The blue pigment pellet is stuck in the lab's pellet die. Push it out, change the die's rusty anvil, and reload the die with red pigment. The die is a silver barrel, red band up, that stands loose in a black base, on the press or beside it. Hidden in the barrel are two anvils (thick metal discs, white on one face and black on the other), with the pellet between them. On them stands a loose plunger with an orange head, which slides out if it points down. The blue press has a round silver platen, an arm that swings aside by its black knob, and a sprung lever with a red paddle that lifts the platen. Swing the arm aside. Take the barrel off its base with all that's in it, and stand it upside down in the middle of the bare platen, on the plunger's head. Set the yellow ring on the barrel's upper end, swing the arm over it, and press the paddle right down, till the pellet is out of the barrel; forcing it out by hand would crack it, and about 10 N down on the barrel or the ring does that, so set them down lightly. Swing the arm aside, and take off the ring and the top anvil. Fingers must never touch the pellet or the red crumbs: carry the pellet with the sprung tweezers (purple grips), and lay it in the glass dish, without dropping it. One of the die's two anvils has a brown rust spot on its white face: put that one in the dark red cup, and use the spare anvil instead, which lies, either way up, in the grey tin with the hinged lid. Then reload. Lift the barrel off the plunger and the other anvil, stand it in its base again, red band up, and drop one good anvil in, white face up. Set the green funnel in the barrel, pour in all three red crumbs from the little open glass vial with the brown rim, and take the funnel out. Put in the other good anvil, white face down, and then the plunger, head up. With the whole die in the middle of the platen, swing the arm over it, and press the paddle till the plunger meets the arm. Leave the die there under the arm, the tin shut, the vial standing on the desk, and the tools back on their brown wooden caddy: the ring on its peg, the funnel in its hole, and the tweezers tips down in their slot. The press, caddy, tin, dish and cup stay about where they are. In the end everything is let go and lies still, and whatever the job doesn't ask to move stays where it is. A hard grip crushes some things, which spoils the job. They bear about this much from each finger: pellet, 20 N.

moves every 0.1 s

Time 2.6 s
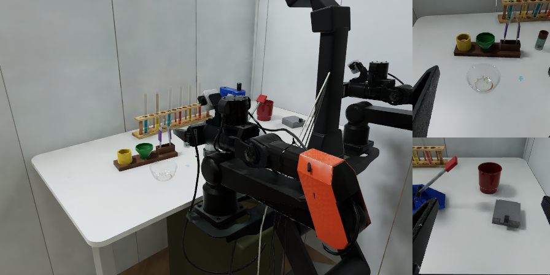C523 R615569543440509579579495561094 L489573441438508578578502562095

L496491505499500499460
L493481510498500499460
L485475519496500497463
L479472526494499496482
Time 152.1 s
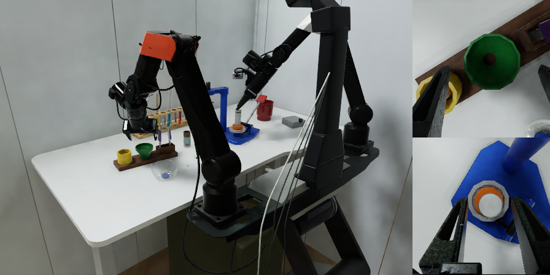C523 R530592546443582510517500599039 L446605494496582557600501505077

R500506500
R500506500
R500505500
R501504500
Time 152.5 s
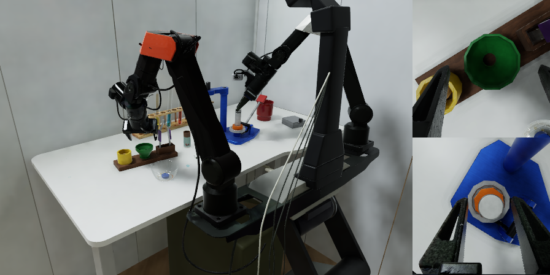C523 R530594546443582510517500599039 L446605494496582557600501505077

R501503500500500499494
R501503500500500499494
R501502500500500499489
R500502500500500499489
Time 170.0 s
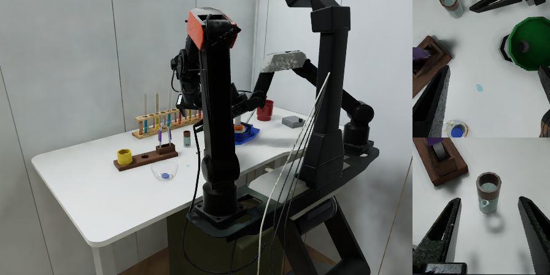C523 R488607527410543494493499600051 L490586499509581558598502481077

R500498499 L470497496499498500500
L475499497
L483499499
L486499499
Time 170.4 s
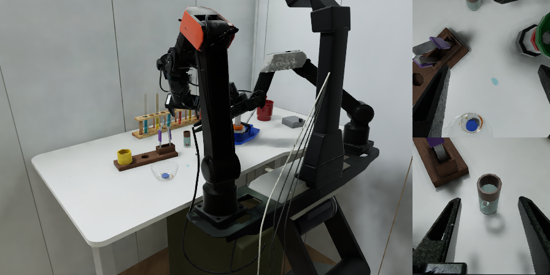C523 R487607527410543494493499600051 L482586498509582557598502482077

L488499499
L488499499
L490499499
L491498499
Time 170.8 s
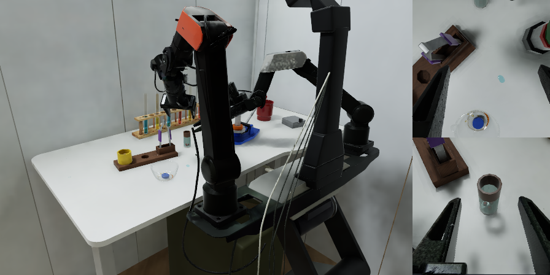C523 R487607527410543494493499600051 L479586498509582557598502482077

L491498499
L491498499
L493499499
L496499500
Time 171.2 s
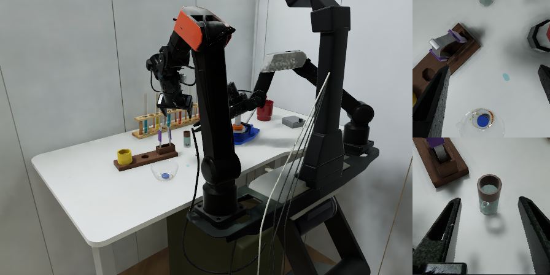C523 R487607527410543494493499600051 L476586497508582557598502483077

hold
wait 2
R496504500
R493508499
R490515499
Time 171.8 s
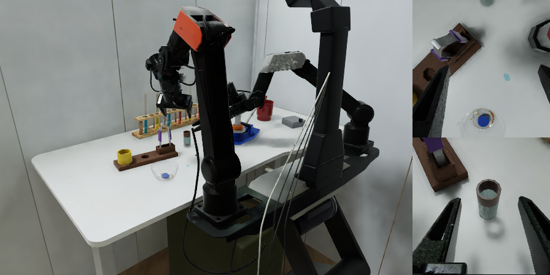C523 R486607527409542494493499600051 L476585497508582557598502483077

R489522498
R493517499
R493515499
R492513499
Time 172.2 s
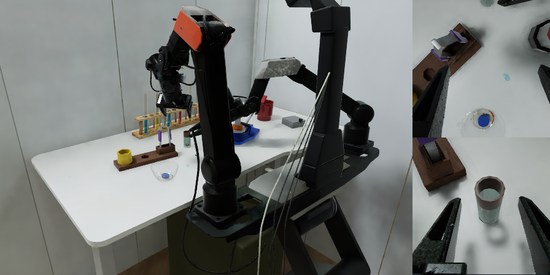C523 R482612526409542494493499600051 L476585497508582557598502483077

R492513499
R496513498
R497511499
R496509499
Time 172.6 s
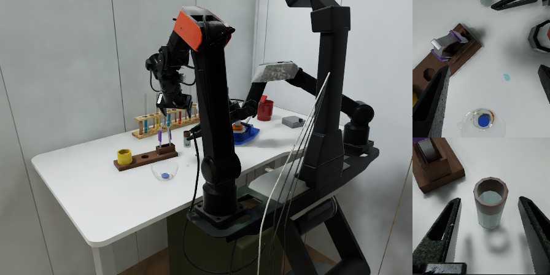C523 R480615526409542494493499600051 L476585497508582557598502483077

R496510499
R497511499
R497510499
R497509499
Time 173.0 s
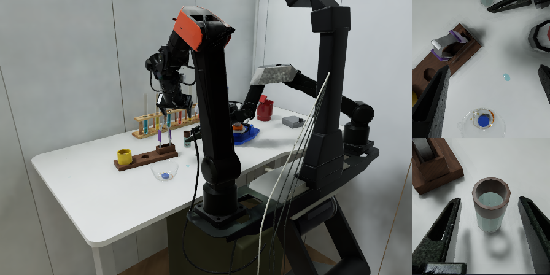C523 R478617526409542494493499600051 L476585497508582557598502483077

R499506499
R500505499
R501504499499500499464
R501504500499500499464
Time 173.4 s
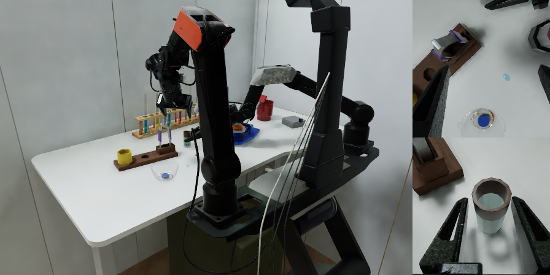C523 R478617526409542494493500600033 L476585497508582557598502483077

R501504500500500499477
R501504499500500499489
R501504500500499499489
R501504500500499499489
R501504500
R501504499
R501503500
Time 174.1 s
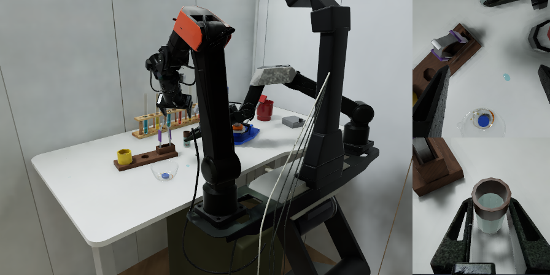C523 R478617526409542494493500600027 L476585497508582557598502483077

R501502500
hold
hold
R500495500
R501490500
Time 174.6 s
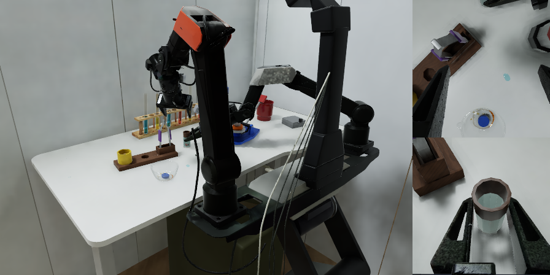C523 R478617526410543493493500600027 L476585497508582557598502483077

R502478502503498499490
R502468505506497499490
R503461505509494498490
R505459503512491498490
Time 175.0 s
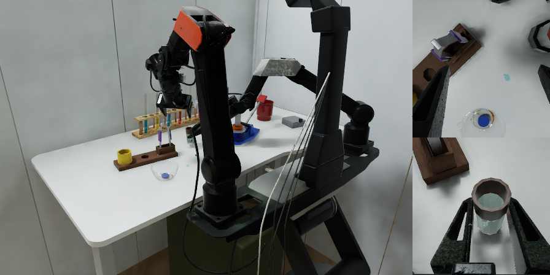C523 R481612525415551490484491598027 L476585497508582557598502483077

R506462500513490497490
R507466495513489496490
R507470493514489496490
R507472492514489496490
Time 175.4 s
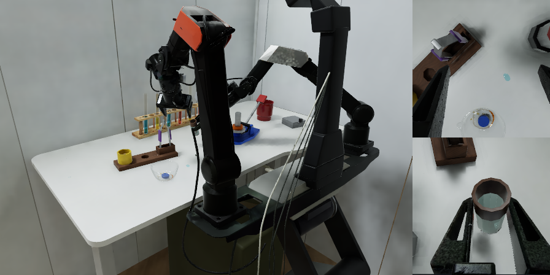C523 R486605524423562488466476591027 L476585497508582557598502483077

R508473491513488496490
R508473491513488496490
R508473493513489496490
R508473492513489497490
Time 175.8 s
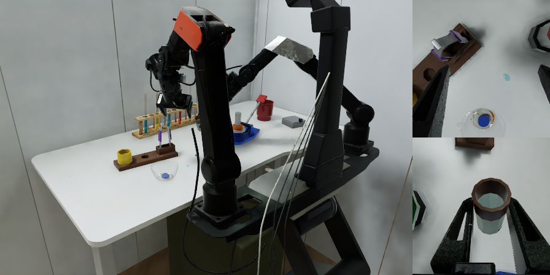C523 R491600520432572487448465578027 L476585497508582557598502483077

R508473493513488497490
R508474494513488496490
R508476494513488496490
R508479493513488496490
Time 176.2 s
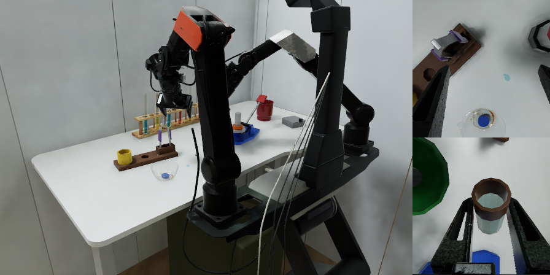C523 R496595518441580489433459562027 L476585497508582557598502483077

R508481493513488496490
R507483492513488496490
R502487495508493499490
R501491494506494499490
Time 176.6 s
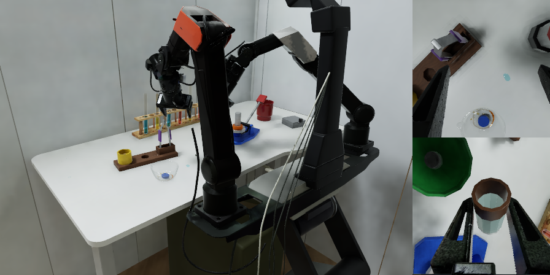C523 R500591515450586493420457543027 L476585497508582557598502483077

R503493495507493498490
R503493494506493499490
R501493494505495500490
R501493495505496500490
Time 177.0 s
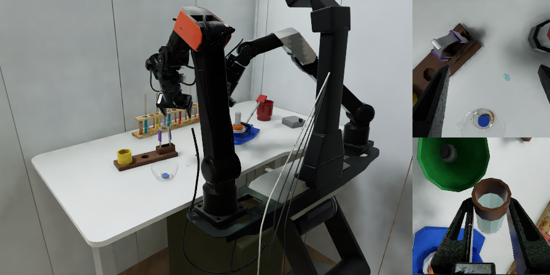C523 R503591513455589496415458532027 L476585497508582557598502483077

R501494494506495500490
R501495493505495500490
R500494495503496501490
R498494499502499502490
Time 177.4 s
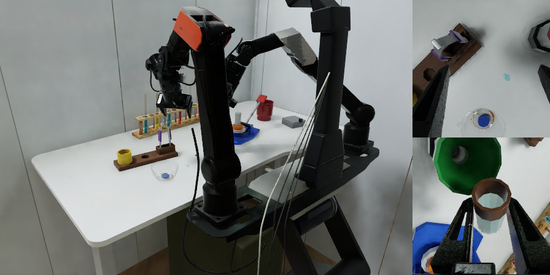C523 R504592511457590498412459525027 L476585497508582557598502483077

R497493501
R497493500
R497493500
R497494500
R498495500
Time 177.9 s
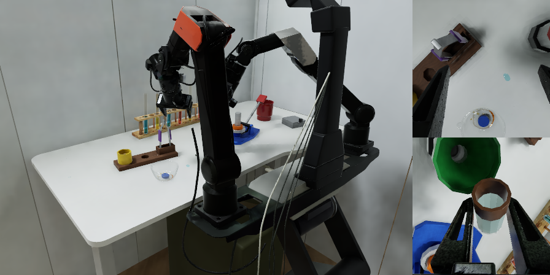C523 R504591511457590499412458525027 L476585497508582557598502483077

R498496500
R499497500
R499498500
hold
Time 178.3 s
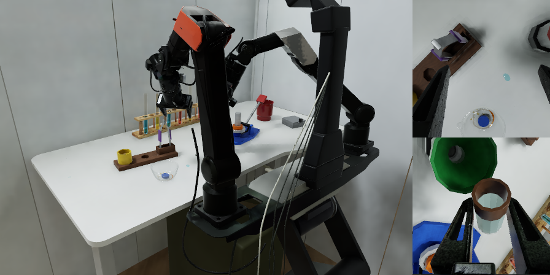C523 R503591511456590499413458525027 L476585497508582557598502483077

hold
hold
R500499501504499500490
R499499501509499500490
R498499500513499500490
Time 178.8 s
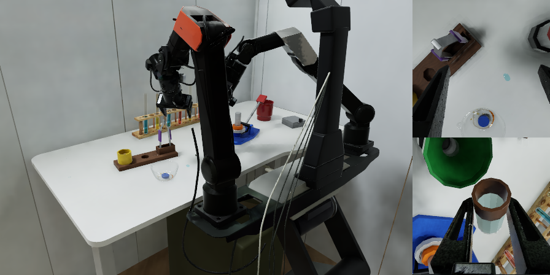C523 R503589513455589507414454521027 L476585497508582557598502483077

R499501498516499500490
R500506497517499499490
R501508496517499498490
R501508496518499498490
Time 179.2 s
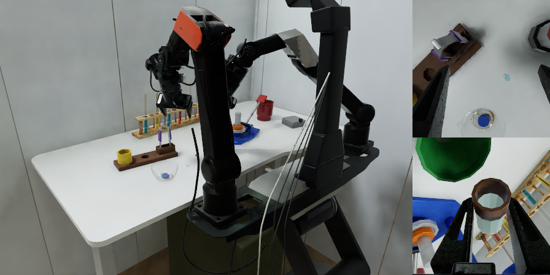C523 R503589513454584530414450509027 L476585497508582557598502483077

R501508496518499498490
R500506495517499499490
R501505496516499499490
R500504496514499499490
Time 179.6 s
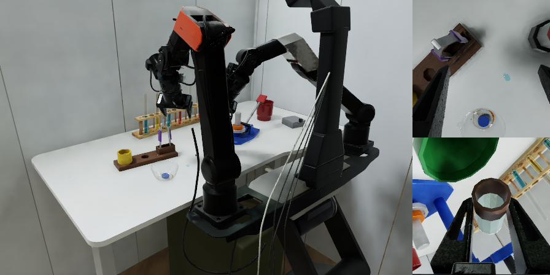C523 R503589513454574549414449497027 L476585497508582557598502483077

R500502496513499499490
R500502496512499499490
R500502496511499499490
R499502497511500499490
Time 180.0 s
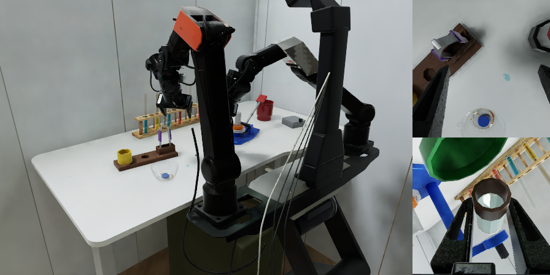C523 R503588512455565561414451488027 L476585497508582557598502483077

R499503497511500499490
R500504497511499499490
R501505497512499499490
R502505497512499498490
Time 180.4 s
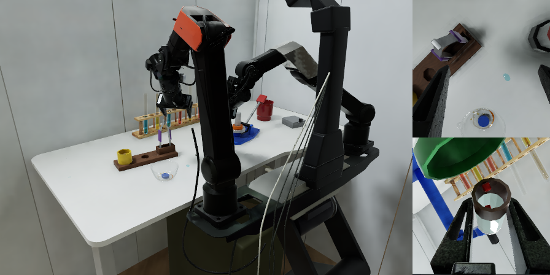C523 R502587512454555570414452481027 L476585497508582557598502483077

R501505496511499498490
R501505497511500498490
R501505497511500499490
R500505497509500499490
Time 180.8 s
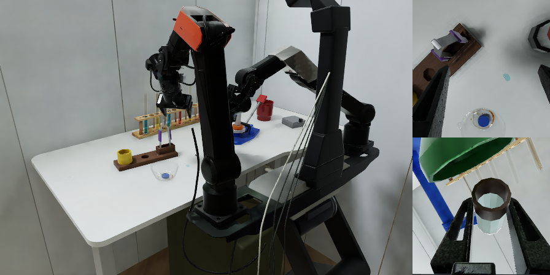C523 R503587511454542578414457473027 L476585497508582557598502483077

R501505497507500498490
R500504498504499498490
R500504499
R501503500
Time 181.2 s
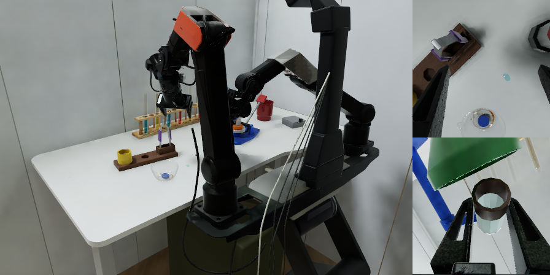C523 R503588510454539580414459471027 L476585497508582557598502483077

R501501501
hold
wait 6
R499500502495501501490
R499499504490501501490
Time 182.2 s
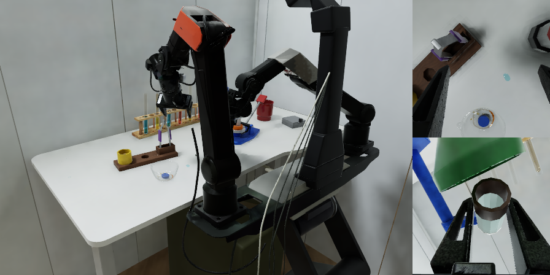C523 R503589510454542578413459472027 L476585497508582557598502483077

R499498505485501501490
R499498507482501501490
R499497507481501501490
R500498507480502501490
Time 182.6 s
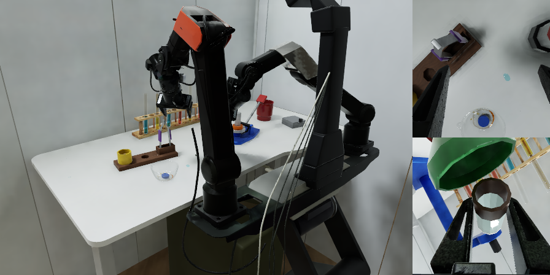C523 R503590511455561565413453484027 L476585497508582557598502483077

R501499506480502501490
R501500506481501500490
R501500505481501500490
R501500505481502500490
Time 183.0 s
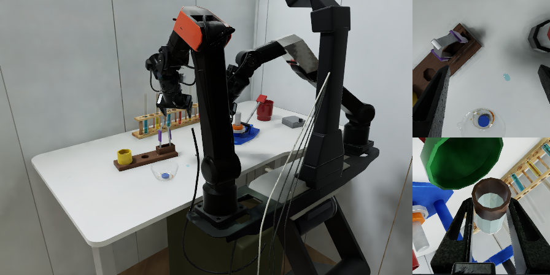C523 R503590511455577545413450498027 L476585497508582557598502483077

R501499505481502500490
R500497505480501501490
R499495505480501501490
R500494505481502501490
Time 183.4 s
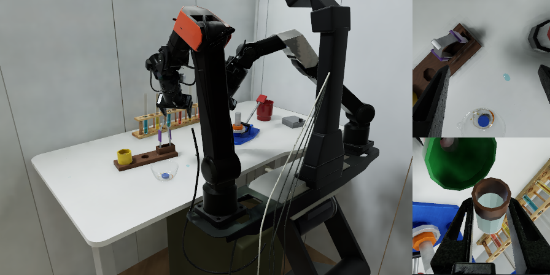C523 R503590511455587521413452512027 L476585497508582557598502483077

R499498506482504501490
R498498507483505502490
R494498511484508505490
R491497513485511507490
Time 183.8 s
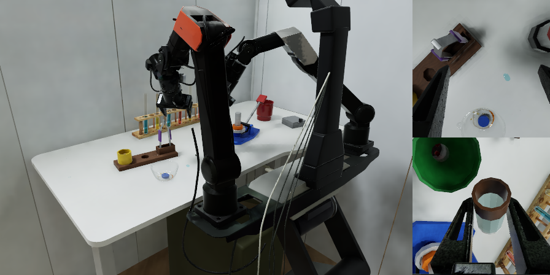C523 R501589513451587503418452531027 L476585497508582557598502483077

R491501513486513507490
R490504512487513507490
R490507510487512507490
R490509509486512507490
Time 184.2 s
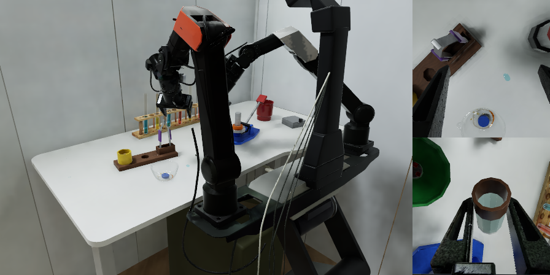C523 R496590517441581496431452554027 L476585497508582557598502483077

R491511508486512507490
R490512508486512507490
R491515508486512507490
R491517508486512507490
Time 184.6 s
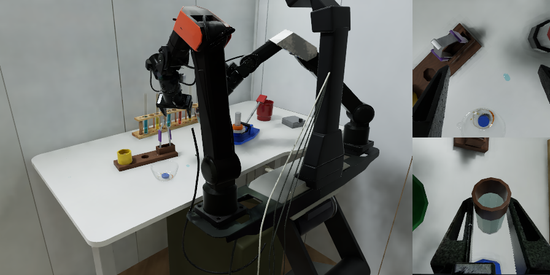C523 R491593520431572491447458574027 L476585497508582557598502483077

R491518508486511506490
R490517508486511506490
R490519509486511506490
R490519510486511506490
